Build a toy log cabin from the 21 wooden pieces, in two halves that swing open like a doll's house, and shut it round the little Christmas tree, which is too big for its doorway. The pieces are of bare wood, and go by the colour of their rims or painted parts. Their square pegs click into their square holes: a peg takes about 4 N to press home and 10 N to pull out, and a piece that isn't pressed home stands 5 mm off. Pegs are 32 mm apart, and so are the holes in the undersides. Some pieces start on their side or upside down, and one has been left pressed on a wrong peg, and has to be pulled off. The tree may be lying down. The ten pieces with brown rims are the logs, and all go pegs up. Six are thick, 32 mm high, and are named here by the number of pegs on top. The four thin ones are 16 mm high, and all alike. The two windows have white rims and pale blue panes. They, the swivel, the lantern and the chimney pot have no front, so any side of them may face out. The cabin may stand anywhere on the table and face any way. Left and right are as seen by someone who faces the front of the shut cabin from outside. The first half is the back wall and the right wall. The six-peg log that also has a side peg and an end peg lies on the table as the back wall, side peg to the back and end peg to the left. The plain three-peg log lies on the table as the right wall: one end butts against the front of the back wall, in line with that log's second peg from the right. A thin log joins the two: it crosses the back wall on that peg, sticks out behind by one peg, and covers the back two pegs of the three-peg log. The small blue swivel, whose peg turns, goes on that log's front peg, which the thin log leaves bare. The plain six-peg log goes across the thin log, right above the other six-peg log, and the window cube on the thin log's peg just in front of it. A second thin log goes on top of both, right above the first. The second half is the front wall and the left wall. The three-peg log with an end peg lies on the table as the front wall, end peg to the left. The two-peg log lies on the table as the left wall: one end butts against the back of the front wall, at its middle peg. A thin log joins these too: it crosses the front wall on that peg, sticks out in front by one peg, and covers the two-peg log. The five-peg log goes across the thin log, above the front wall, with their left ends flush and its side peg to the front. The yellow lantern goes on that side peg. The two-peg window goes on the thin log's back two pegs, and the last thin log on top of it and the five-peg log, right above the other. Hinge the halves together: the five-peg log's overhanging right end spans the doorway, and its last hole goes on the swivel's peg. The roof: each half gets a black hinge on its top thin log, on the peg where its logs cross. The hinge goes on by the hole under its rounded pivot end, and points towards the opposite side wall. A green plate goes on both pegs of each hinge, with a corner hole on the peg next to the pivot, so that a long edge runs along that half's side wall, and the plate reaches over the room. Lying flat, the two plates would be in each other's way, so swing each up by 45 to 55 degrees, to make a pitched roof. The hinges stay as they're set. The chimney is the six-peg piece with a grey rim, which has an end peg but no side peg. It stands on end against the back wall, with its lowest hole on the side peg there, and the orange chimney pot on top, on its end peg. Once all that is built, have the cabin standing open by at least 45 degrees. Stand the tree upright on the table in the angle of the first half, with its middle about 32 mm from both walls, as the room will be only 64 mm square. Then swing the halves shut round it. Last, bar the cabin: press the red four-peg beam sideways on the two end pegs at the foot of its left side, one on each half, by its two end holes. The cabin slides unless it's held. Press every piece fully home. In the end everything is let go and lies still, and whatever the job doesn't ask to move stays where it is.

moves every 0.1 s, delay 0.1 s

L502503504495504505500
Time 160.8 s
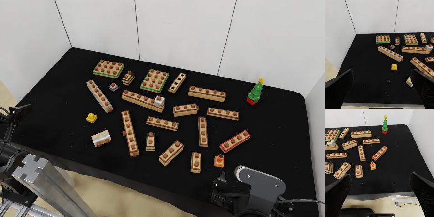C551 R547624298526556579595502468101 L398618350521550584596505473101

L504505509491508510500
L507507512488512515500
L508508513488513517500
L509509513489514517500
L509509513489514517500
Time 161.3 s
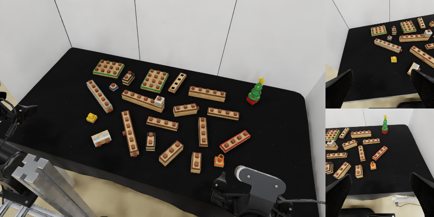C551 R547624298526556579595502468101 L402622355523567571588518455101

L510509513490514518500
L511509513491514518500
L512509512491515518500
L514510511492516518500
L515510511493517518500
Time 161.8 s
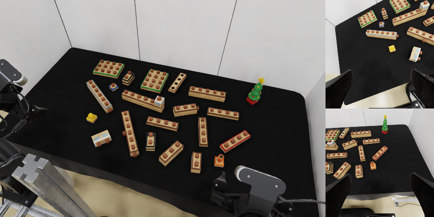C551 R547624298526556579595502468101 L407626359518581556570530435101

L515511510493516518500
L515511509494516518500
L516511508494516518500
L516512507495516518500
L516512506495517518500
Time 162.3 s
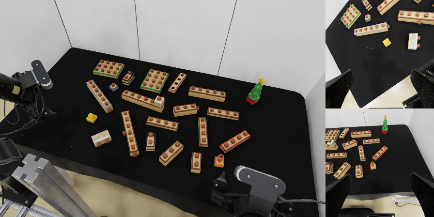C551 R547624298526556579595502468101 L414631362510588546547536420101

L517513505496517518493
L518513505496517519493
L518513504497517519494
L518514503497517518500
L518514502498518518500
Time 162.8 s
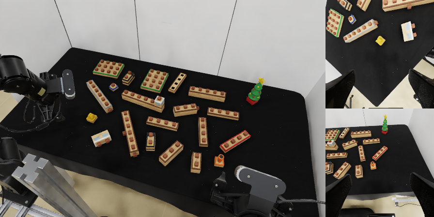C551 R547624298526556579595502468101 L422638364498592539513539409092

L518514501498518518500
L519515500499518518494
L519515499499518518494
L518515498499518518495
L518516497500518518500
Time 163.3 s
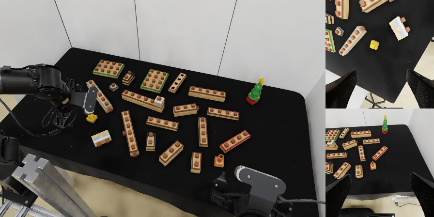C551 R547624298526556579595502468101 L431645363485591538479535409085

L518516496500519518500
L518516495501519518500
L517517494501519518500
L516517494501518518500
L516517493502518518500
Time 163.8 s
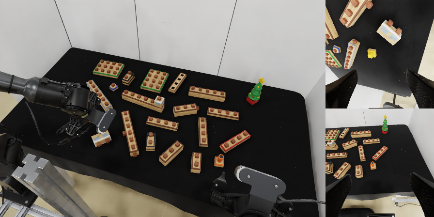C551 R547624298526556579595502468101 L438653360476587542451527417085

L516517492502519517500
L515518491502519517500
L514518491503519517500
L514519490503519518500
L514519489504519518500
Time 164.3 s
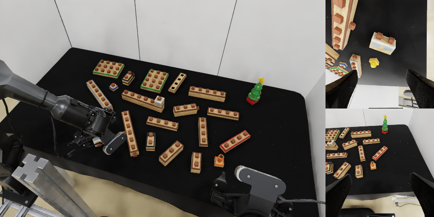C551 R547624298526556579595502468101 L444662356470581551427514433085

L511520491504519517500
L508519494504517515500
L505515497504513512500
L503512501503509508500
L501510504502505505500
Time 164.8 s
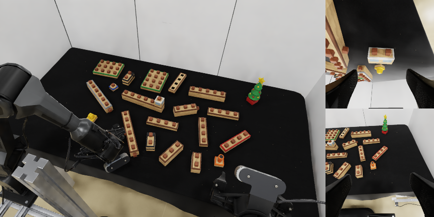C551 R547624298526556579595502468101 L447670353467573560413501451085

L499509505501504503500
L498509506501503502500
L496509507501502502500
L494509507501501503500
L494509507501501503500
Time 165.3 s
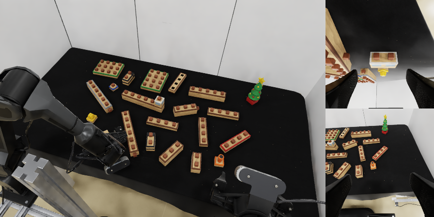C551 R547624298526556579595502468101 L448673354468572561411500454085

L494506505
L495504504
L495502503
L496502502
L495502502
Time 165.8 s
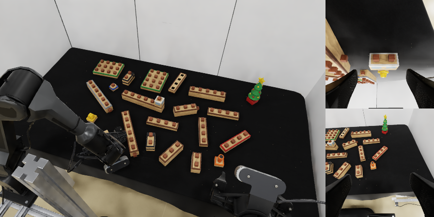C551 R547624298526556579595502468101 L447674355468572561411499454085

L496502502
L496501502
L498500501
hold
hold
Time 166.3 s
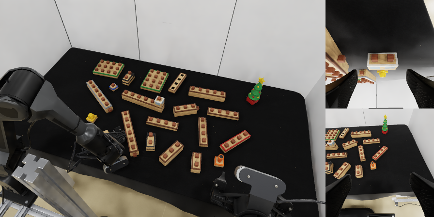C551 R547624298526556579595502468101 L446674356467571562411499454085

hold
L496506505
L494511509
L493513510
L495511508
L497509506
L498507505
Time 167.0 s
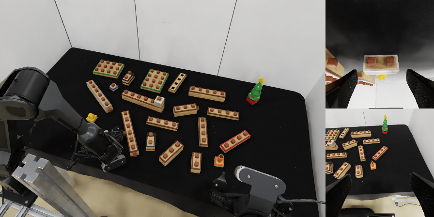C551 R547624298526556579595502468101 L443678359466571562411498454085

L498507505
L498507505
L499506504
L499505504
L499505504
